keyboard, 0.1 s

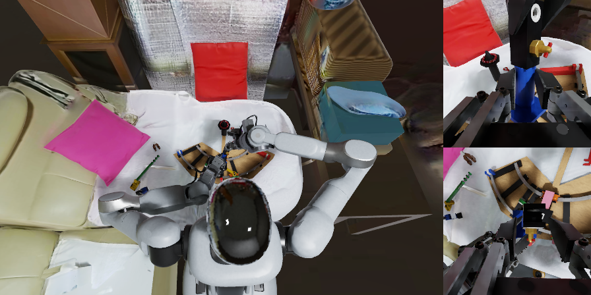R 28 1055 557, -41 87 26, 90 34 26, 39. L 9 1106 549, 42 34 84, 86 15 -49, 24. Camera 1396, 0 88 47, 100 1 0

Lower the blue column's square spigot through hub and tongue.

R> a1 f3 w1 L> x24
